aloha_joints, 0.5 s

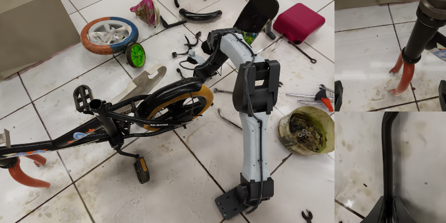R joints -19 146 125 -79 -31 -35, 457 -286 18, 4 53 -85, 25 -82 -51, 9. L joints 52 69 76 -52 41 34, 276 389 304, 84 0 -54, 0 -100 0, 98. Camera 112 17 702, 37 -19 -91, -45 -89 0
[0.900, 1.210, 1.323, -0.916, 0.719, 0.593, 1.00, -0.327, 2.542, 2.184, -1.373, -0.542, -0.619, 0.09]

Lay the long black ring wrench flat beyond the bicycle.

[0.900, 1.210, 1.323, -0.916, 0.719, 0.593, 1.00, -0.321, 2.520, 2.266, -1.451, -0.547, -0.596, 0.00]
